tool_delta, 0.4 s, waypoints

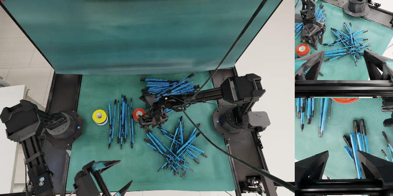R 8 872 249, -29 93 -25, 87 36 33, 45. L -78 615 25, 74 43 51, 58 -1 -82, 70. Camera 980, 0 90 43, 100 0 0

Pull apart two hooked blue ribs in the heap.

R451548487506485486500 L500501501500500500501
